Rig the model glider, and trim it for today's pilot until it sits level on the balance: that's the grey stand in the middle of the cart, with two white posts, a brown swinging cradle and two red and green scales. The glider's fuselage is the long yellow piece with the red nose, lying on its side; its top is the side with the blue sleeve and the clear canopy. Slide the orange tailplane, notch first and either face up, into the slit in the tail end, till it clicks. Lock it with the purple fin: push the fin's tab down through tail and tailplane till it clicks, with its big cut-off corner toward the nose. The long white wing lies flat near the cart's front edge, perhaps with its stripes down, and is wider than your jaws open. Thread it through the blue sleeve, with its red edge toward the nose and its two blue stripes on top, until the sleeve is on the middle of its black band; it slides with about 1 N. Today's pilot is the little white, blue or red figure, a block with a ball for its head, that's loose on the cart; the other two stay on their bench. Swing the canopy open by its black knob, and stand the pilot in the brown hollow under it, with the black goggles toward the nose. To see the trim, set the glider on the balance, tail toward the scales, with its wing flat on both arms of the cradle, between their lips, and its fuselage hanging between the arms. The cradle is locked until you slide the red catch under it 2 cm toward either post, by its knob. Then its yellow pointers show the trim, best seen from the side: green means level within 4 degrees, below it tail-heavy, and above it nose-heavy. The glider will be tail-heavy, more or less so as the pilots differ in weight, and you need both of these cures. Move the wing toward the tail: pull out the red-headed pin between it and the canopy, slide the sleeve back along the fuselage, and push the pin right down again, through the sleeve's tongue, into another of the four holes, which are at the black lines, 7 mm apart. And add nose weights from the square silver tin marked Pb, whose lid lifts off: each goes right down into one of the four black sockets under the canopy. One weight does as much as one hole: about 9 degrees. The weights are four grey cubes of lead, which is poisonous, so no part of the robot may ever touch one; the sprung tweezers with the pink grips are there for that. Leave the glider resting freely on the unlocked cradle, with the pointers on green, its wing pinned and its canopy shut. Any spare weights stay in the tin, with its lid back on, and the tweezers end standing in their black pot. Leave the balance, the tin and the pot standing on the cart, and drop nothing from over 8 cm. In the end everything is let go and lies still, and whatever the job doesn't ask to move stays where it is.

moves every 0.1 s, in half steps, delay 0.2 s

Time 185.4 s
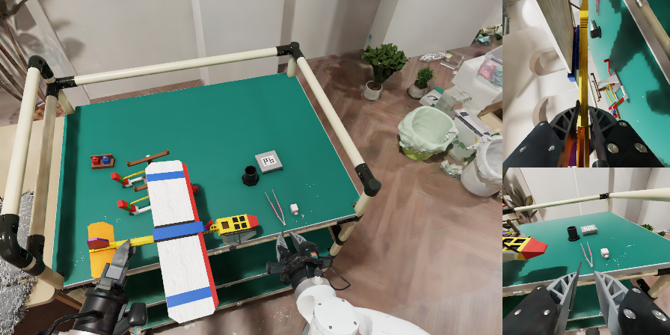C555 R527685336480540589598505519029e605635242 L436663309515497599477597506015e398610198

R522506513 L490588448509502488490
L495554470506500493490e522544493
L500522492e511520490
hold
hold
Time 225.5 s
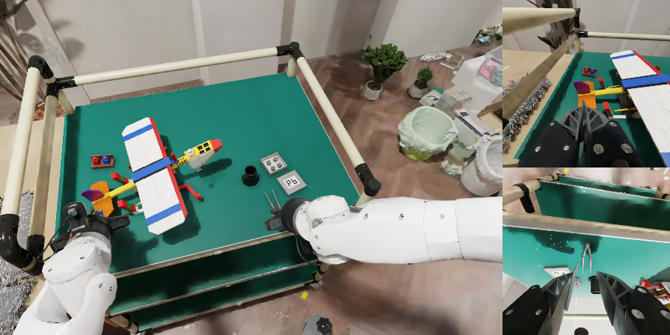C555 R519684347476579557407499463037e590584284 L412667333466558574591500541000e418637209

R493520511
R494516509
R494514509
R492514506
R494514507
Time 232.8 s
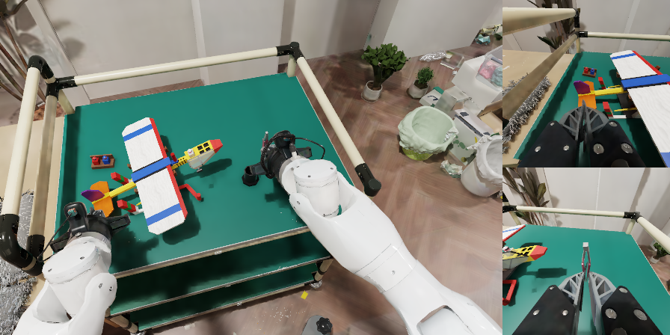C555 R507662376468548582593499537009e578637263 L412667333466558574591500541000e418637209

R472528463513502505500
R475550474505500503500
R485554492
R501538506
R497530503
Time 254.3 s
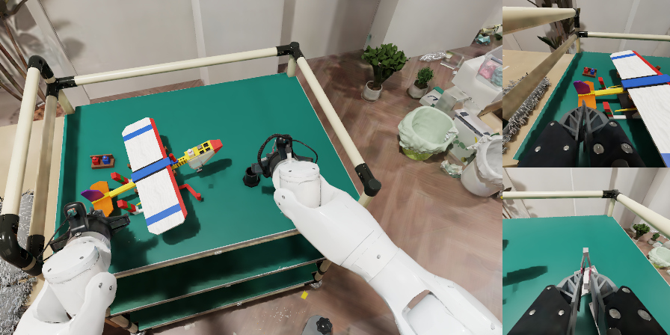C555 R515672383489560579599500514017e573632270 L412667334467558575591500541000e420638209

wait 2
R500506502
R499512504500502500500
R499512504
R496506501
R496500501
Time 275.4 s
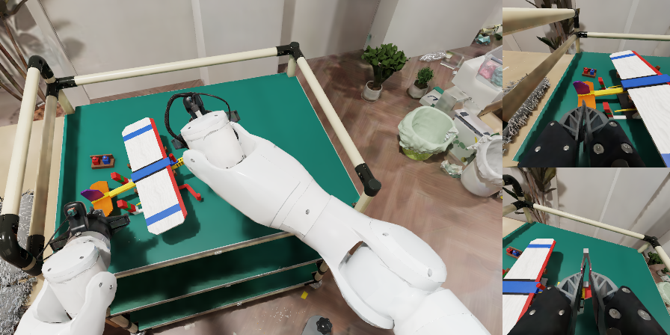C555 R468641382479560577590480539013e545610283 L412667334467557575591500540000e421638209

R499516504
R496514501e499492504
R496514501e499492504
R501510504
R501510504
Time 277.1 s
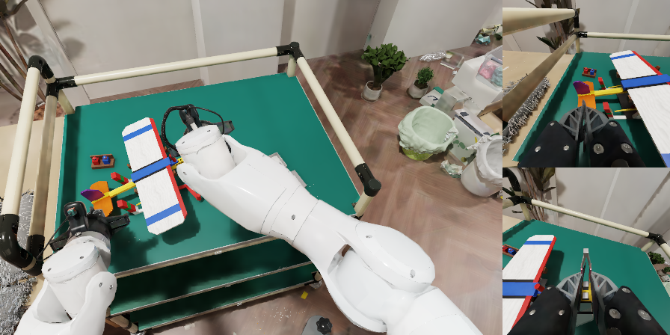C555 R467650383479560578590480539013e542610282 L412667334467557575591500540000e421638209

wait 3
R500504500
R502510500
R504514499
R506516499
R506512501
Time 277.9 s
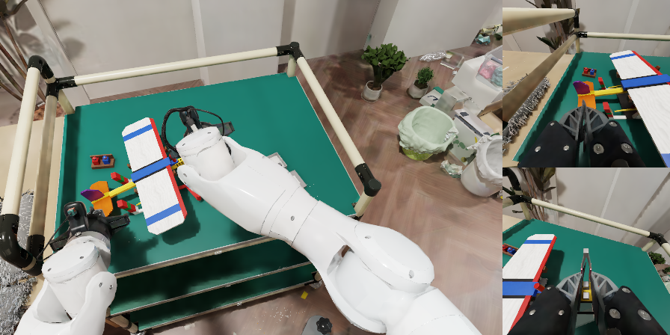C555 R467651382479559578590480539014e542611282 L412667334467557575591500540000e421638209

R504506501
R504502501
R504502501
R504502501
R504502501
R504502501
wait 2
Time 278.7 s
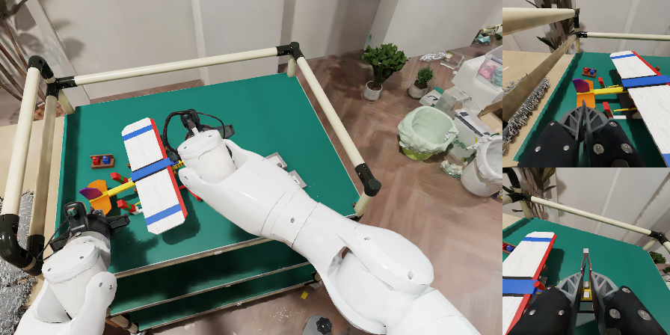C555 R467652382479559578590480539014e542611282 L412667334467557575591500540000e421638209

hold
hold
L493518519507500489500
L487534540511500480500
L478544542509498478500
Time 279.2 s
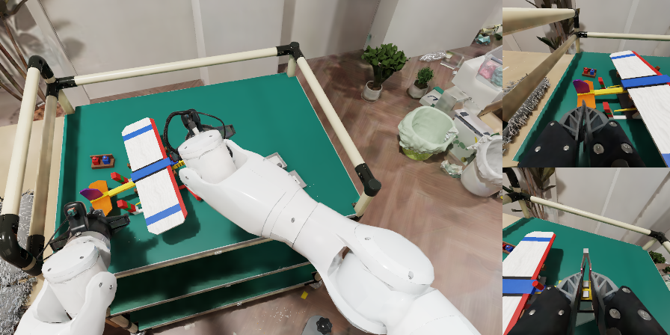C555 R467652383479559578590480539014e542611282 L411669337470557577592494540000e421638210

L482540543509500479500
L490534526505500487500
L497528512
R500496500 L505524505
R498494500 L505522505
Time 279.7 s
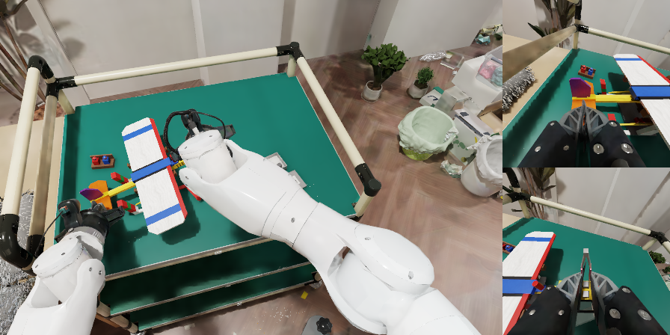C555 R467652383479559578590480539014e542611282 L408677343477556580590481539000e422638213

R498494500 L503512503
R498494500 L503504503
R498496500500500500514
hold
R498496501500500500496
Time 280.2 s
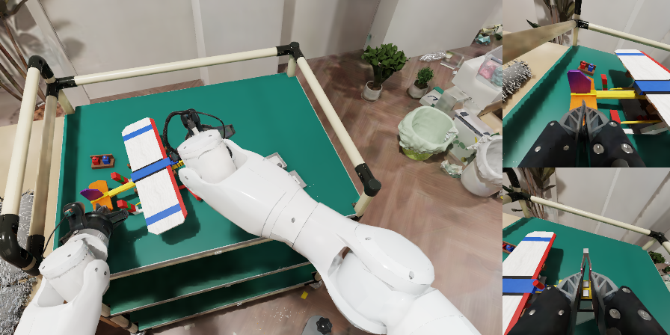C555 R467652382480560578590480539018e542611282 L409680344477556580590481539000e423639214

R498496501500500500490
R498498500500500502494
hold
hold
hold
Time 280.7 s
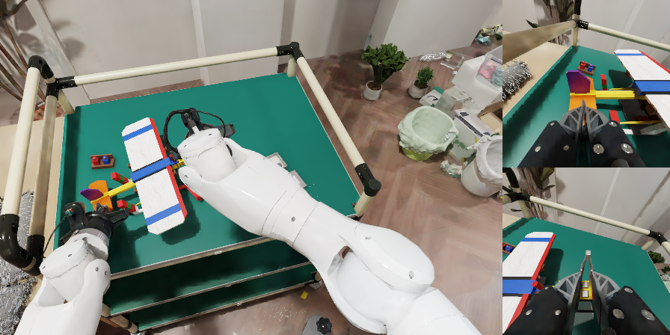C555 R467651382479560578590480539017e542611282 L409680344477556580590481539000e423639214

R498488500
R494474499
R490450498500500500493 L500486500
R487432495500500500493 L500474500
R516460493503500507494 L501464496
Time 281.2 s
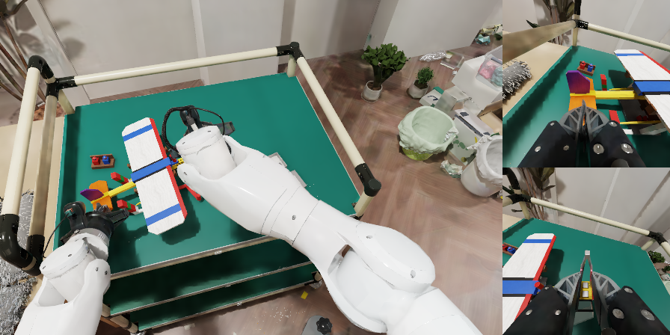C555 R467648382480560577590480539015e544611282 L409680344477556580590481539000e423639214

R549498491502500511500 L497466493500498502500
R563524494498502508500 L499476494
R551524491500500508500 L504480482496500507500
R554526490502500511500 L505480470493500513500
R563534492500502508500 L507480471493502513500
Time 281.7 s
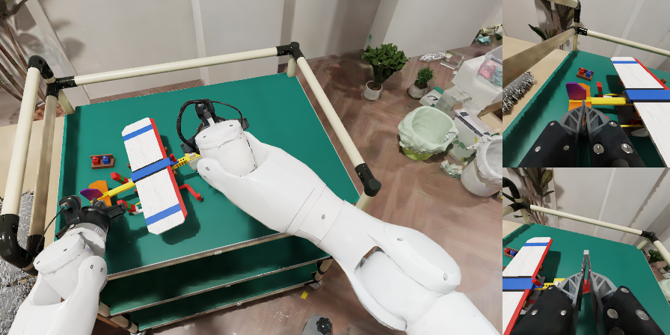C555 R475644380476558578591486539011e555615282 L410672342475556579590484540000e422638213

R560532489500500510500 L509482469492502515500
R558530489500500510500 L508482467494500517500e504508482
R559530493498502508500 L511484472495500513500e506508485
R534518494 L508492481497500505500
R528512496501500504500 L504496493
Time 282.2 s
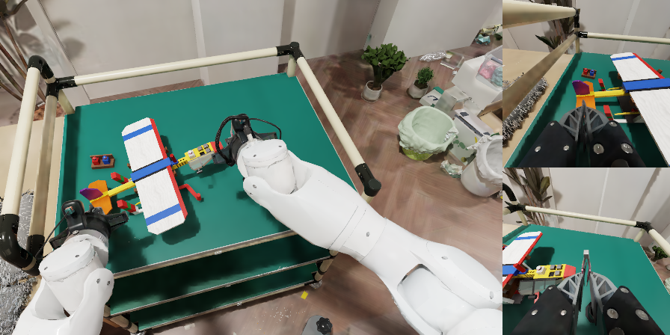C555 R491652378472556578592494538011e571621279 L411667335467557575591499541000e421639209

R528512496501500506500 L499500496
R533516498
R526512496501500504500
R517508496
R519510498
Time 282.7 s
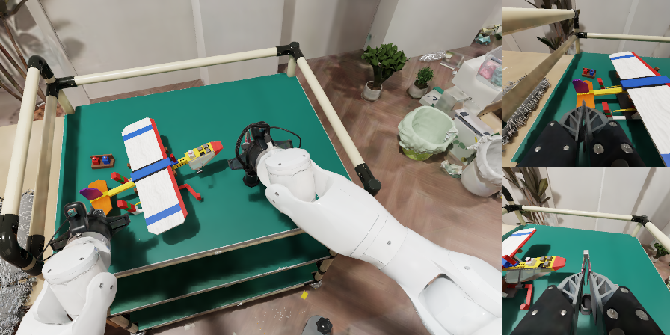C555 R497655377469554578592498538011e578623276 L412667334467557575592500540000e422639208

R515506499500500502500
R516506500
R516506500500502502500
R513504499
R507504497
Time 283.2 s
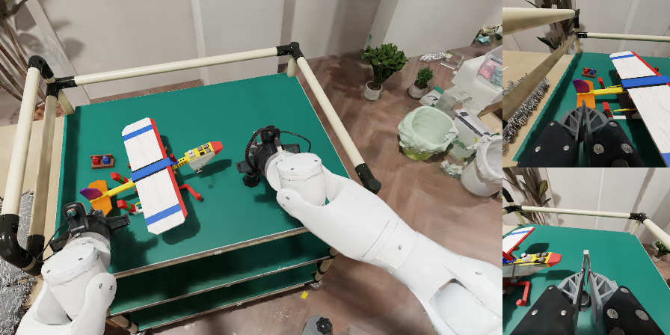C555 R501657377469554578593499538011e581623274 L412667334467557575591500540000e421639208

R502500499
hold
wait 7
R523514514498492500500
R547528526494486499500
R571534537493488494500
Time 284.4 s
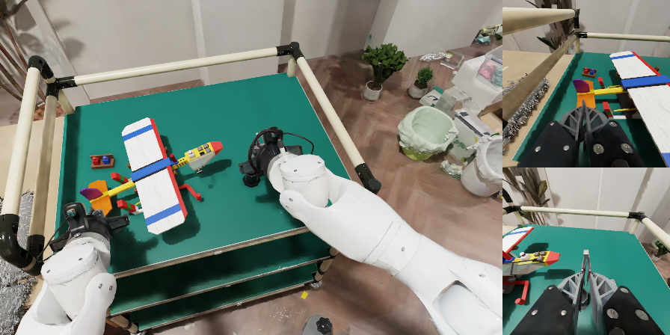C555 R502658377465555576591501541011e583623274 L412667334467557575591500540000e421639208

R544520525495492495500
R536520521495494495500
R531524518495490497500
R541526520495492495500
R533520518497494495500
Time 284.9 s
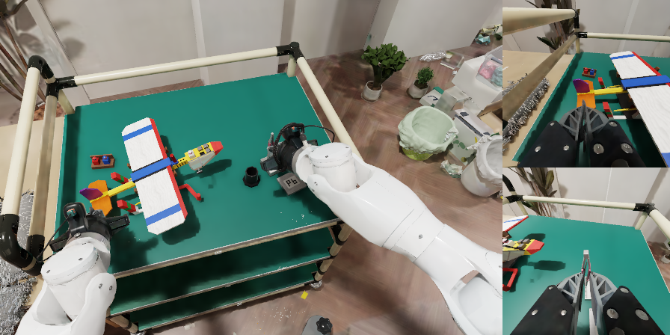C555 R514666383460560569587501550011e588619275 L412667334467557575591500540000e421639208

R523514516499496498500
R514506509
R507508504
R501512502
R501518502
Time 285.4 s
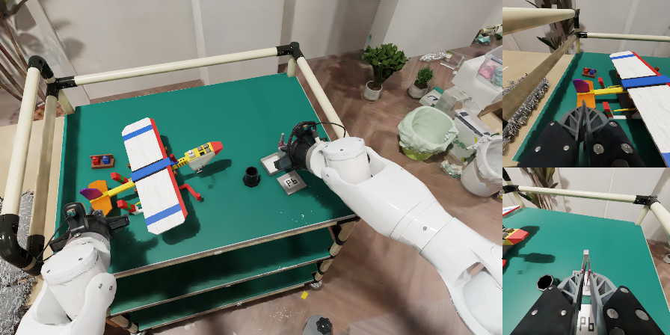C555 R519669386459562567585500552011e588617276 L412667334467557575591500540000e421639208

R498518500
R497518497
R497518497
R497514497
R496508499498498500506
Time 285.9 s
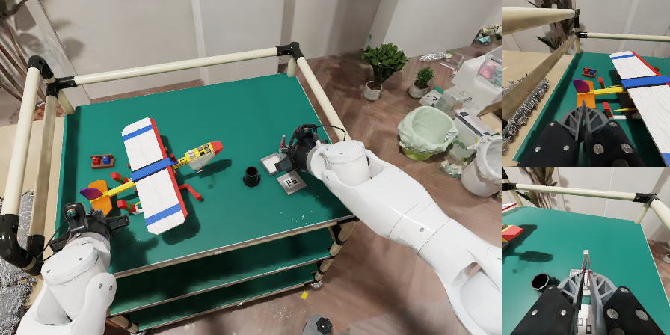C555 R520672386459561568586500552011e588617276 L412667334467557575591500540000e421639208

R496504499500498500506
hold
hold
hold
hold
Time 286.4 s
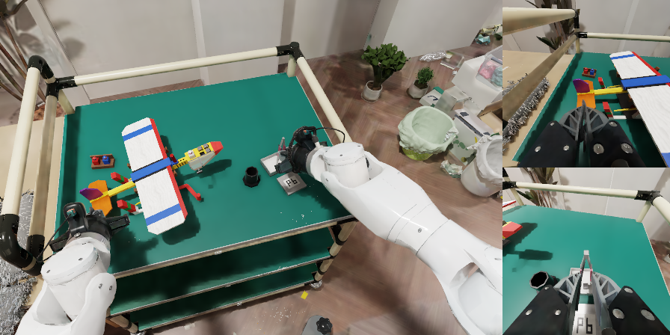C555 R519673386459562567585500552017e587618276 L412667334467557575591500540000e421639208

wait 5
R500504500
R500510500
R500516500
R502518499
R502512499
R502506500
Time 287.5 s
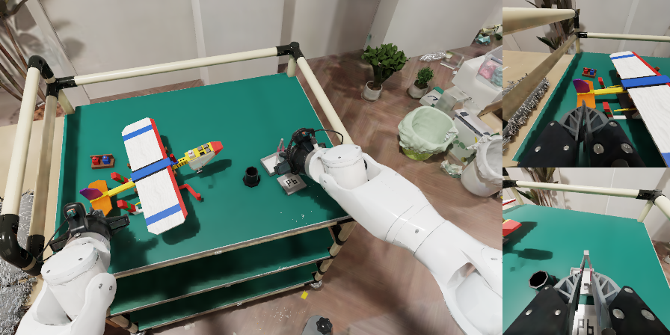C555 R519675386458561567585500553017e586618276 L412667334467557575591500540000e421639208

R502502500500500500494
R502502500500500500494
R502502500498500500495
hold
hold
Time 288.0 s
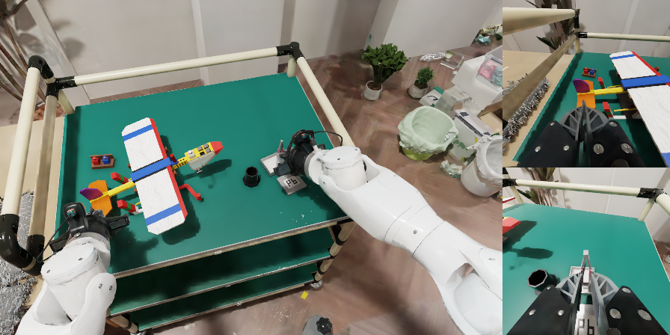C555 R519676386459562567585500553014e586618276 L412667334467557575591500540000e421639208

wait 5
R500480500
R500462500
R489446502504502499495
R475442500504504499504
R443442497503504497500
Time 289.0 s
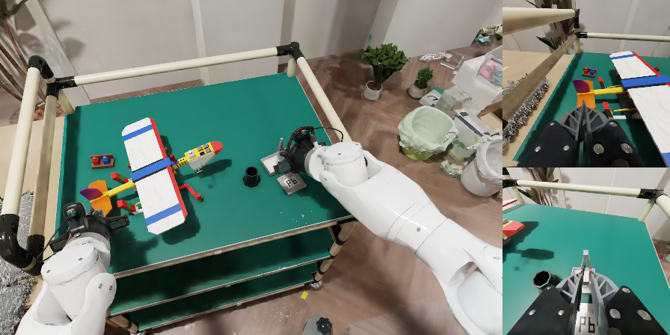C555 R518670386460562567586499552013e585617277 L412667334467557575591500540000e421639208

R420440498505504495500
R405440492505504495500
R411444494505506495500
R411442494505506495500
R413444494503506495500
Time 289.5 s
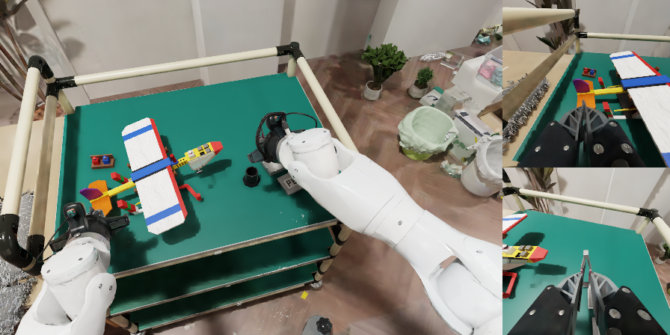C555 R498656384468562571588492547013e574616280 L412667334467557575591500540000e421639208

R415444496503506495500
R417444497505506495500
R425450497505506495500
R435458495503506497500
R449466498501504496500
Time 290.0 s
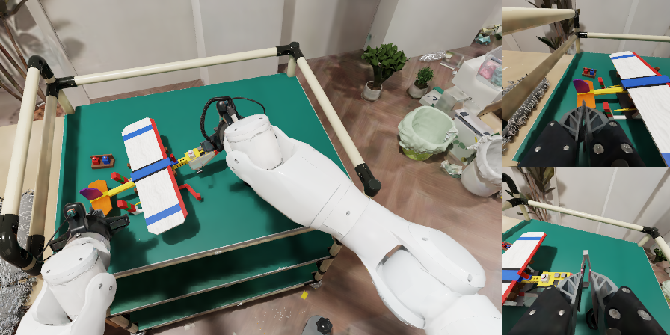C555 R479645383475561575590486542013e557613283 L412667334467557575591500540000e421639208

R457488490
R467506484
R471518483500502500500
R478516487
R488518491
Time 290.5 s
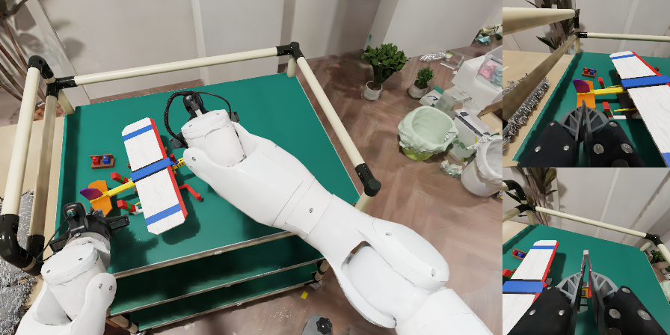C555 R467642380477561576590484540013e546611283 L412667334467557575591500540000e421639208

R497520495
R501522496
R499518498
R497518497e501496502
R497518495e503496503
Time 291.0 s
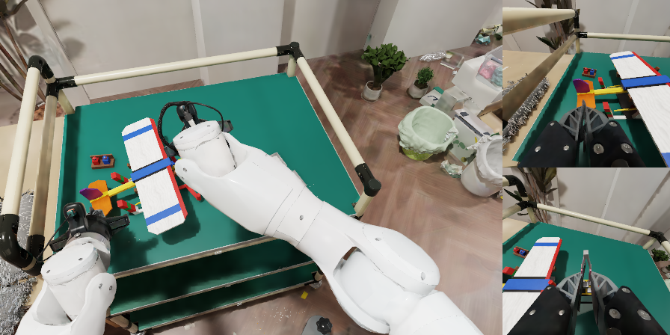C555 R466645378477561576590484540013e544612282 L412667334467557575591500540000e421639208

R504512501
R507506504
R505504503
R505502503
R505502503
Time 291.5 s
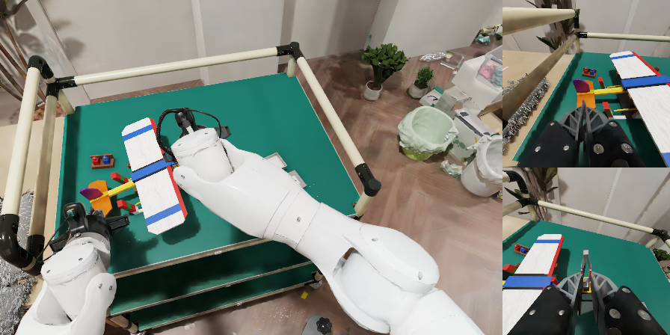C555 R465648377477561576590484540013e544612282 L412667334467557575591500540000e421639208

R503502503
R503502503
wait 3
R502506500
R502512499
R502516499
R502516499500500498500
R502510499
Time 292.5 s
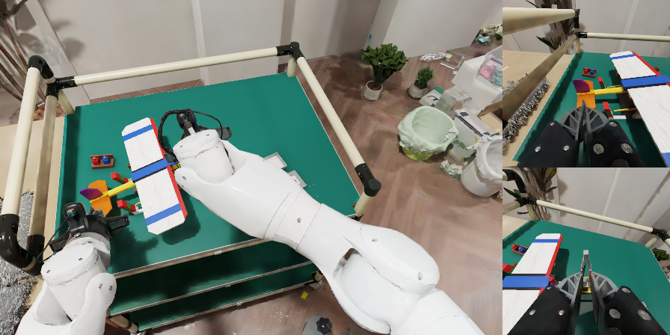C555 R465650378477561576590484540014e544612282 L412667334467557575591500540000e421639208

R500506498
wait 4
R500504500
R500508500
R500512498
R500512498
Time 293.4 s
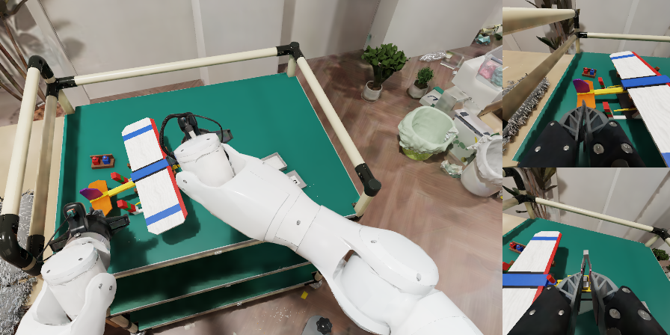C555 R466652378478561576590483539014e544613282 L412667334467557575591500540000e421639208

R500512498
R502510500
R502506500
hold
hold
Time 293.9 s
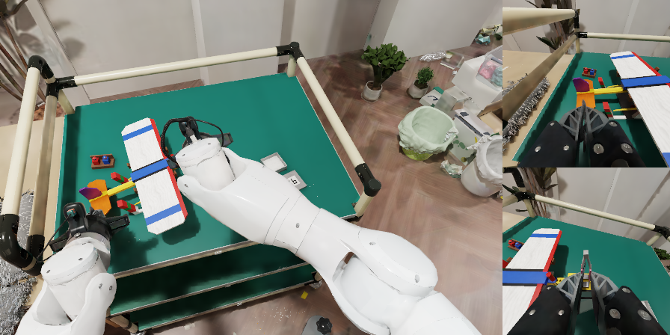C555 R466654377478561576590483540014e544613281 L412667334467557575591500540000e422639209

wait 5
L493516521504500493500
L484530541508500483500
L479536544506500483500
L482536541506500483500
L492530527505498489500
L497528512
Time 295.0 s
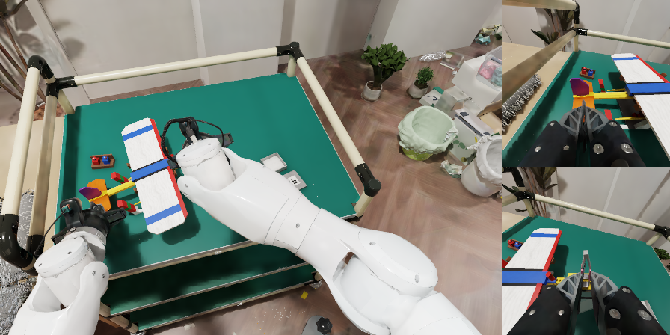C555 R466654377478561576590483540014e544614281 L409673342475556579591486539000e422639212

R498498500 L507522506
R498494500 L505520503
R498494500 L503512503
R498496500 L502506500
R498496500500500500514
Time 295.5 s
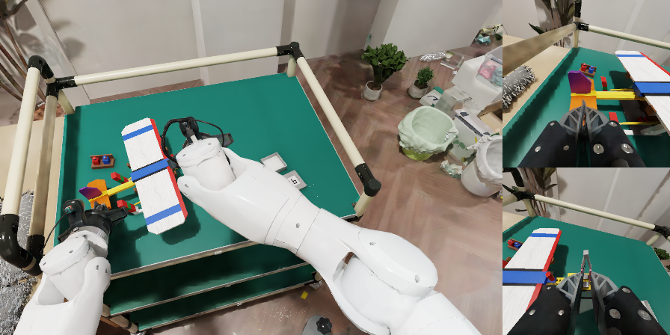C555 R466654377478561576590483539014e544614281 L409679343475557578590485540000e424639214

R498496500
R496496499500500502496
R498498500500500502490
R498498500500500500494
hold
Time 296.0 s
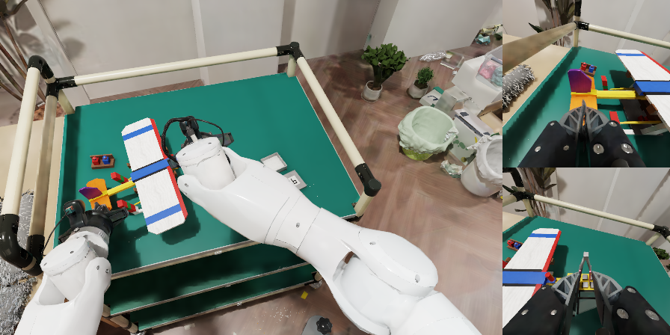C555 R466654378478561576590483539017e544613281 L408679343475557579590485540000e424639214

hold
hold
R499488498
R497474497
R491446496501500502492 L500488500
R491430494501500502492 L500476500
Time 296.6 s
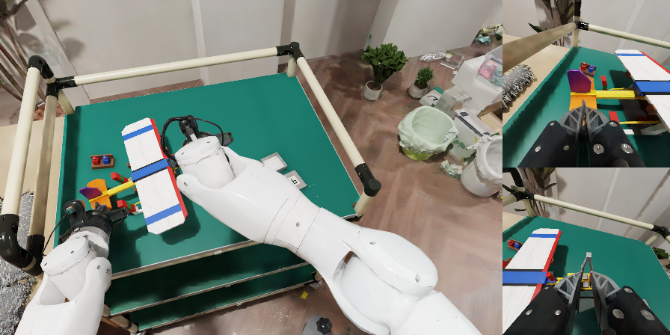C555 R466651377479562576590483539017e545613282 L409679343475557579590485540000e424639214

R495450497501500502495 L500478502
R522492485503500505500 L498478500
R549524468503500507500 L499478496500500502500
R559536460502502509500 L499474496
R531522472501500506500 L499484496
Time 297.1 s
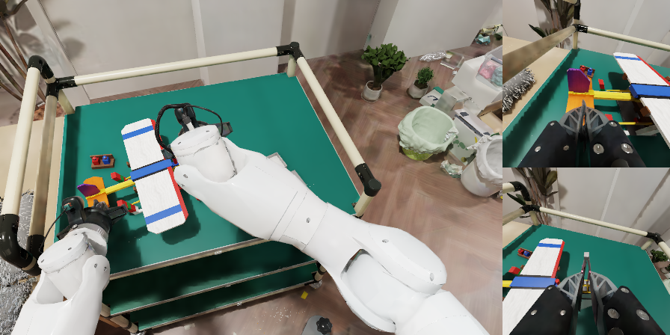C555 R469644374477559577591485538012e550614282 L409674343475556579590485540000e423639214

R529522472501500506500 L501486486497500505500
R545524467502500509500 L504486474496500509500
R558538462502500509500e578532475 L508482473495500511500
R537526474 L505490481496500507500
R534526471501500504500 L507488481496502507500
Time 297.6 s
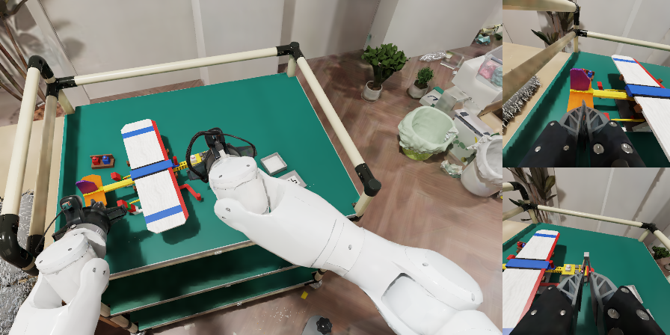C555 R481651365473556579592491538012e567624277 L410670339471557577591492540000e422639212

R543528465503502507500 L504488472495500511500
R556536464503502507500 L508484473495500511500e504508482
R537526472 L507492479496502507500e505508487
R532520479501500504500 L504494491
R527516480
